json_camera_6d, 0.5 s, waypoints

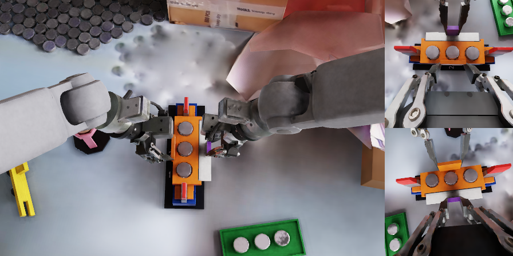R 40 49 978, -42 31 85, 2 -94 35, 30. L -51 45 973, 50 31 81, -2 94 -34, 56. Camera 1002, 0 -34 -94
{"right": {"position": [0.040, 0.049, 0.978], "rotation": [-0.907, -0.163, -0.387, 0.020, -0.938, 0.347], "gripper": 0.030}, "left": {"position": [-0.051, 0.045, 0.973], "rotation": [0.866, -0.154, -0.476, -0.022, 0.939, -0.343], "gripper": 0.056}}

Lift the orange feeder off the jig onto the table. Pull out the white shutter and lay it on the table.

{"right": {"position": [0.090, 0.049, 0.978], "rotation": [-0.907, -0.156, -0.392, 0.011, -0.938, 0.347], "gripper": 0.000}, "left": {"position": [-0.051, 0.046, 0.973], "rotation": [0.871, -0.158, -0.466, -0.012, 0.940, -0.340], "gripper": 0.014}}
